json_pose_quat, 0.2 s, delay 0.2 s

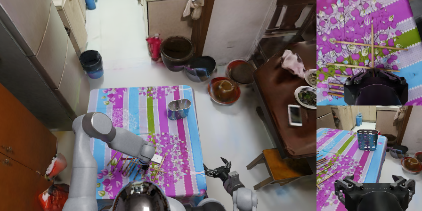R 294 -346 206, 77 20 -60, 26 -97 1, 102. L 325 6 38, 0 -1 -100, -93 37 0, 6. Camera -29 -36 1408, 49 -3 -87, -7 -100 0
{"right": {"position": [0.294, -0.346, 0.206], "rotation": [0.056, -0.887, -0.119, -0.443], "gripper": 0.102}, "left": {"position": [0.325, 0.006, 0.038], "rotation": [0.004, 0.561, -0.828, 0.005], "gripper": 0.006}}

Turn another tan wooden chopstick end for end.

{"left": {"position": [0.325, -0.004, 0.035], "rotation": [0.003, 0.185, -0.983, -0.002], "gripper": 0.003}}
